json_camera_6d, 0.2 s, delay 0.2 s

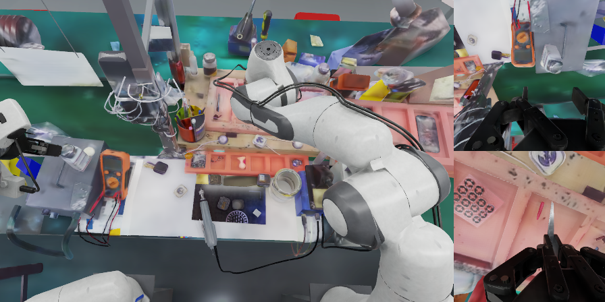R 84 -157 1087, -6 29 96, -96 25 -14, 9. L -450 -7 747, 4 10 99, -98 -20 6, 67. Camera 1075, 2 -39 -92
{"right": {"position": [0.084, -0.157, 1.087], "rotation": [0.280, 0.924, -0.261, -0.958, 0.252, -0.136], "gripper": 0.009}, "left": {"position": [-0.450, -0.007, 0.747], "rotation": [-0.203, 0.975, -0.086, -0.978, -0.198, 0.061], "gripper": 0.067}}

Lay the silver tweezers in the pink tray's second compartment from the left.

{"right": {"position": [0.078, -0.167, 1.121], "rotation": [0.139, 0.944, -0.299, -0.989, 0.117, -0.090], "gripper": 0.000}, "left": {"position": [-0.450, -0.007, 0.747], "rotation": [-0.204, 0.975, -0.085, -0.978, -0.199, 0.062], "gripper": 0.068}}
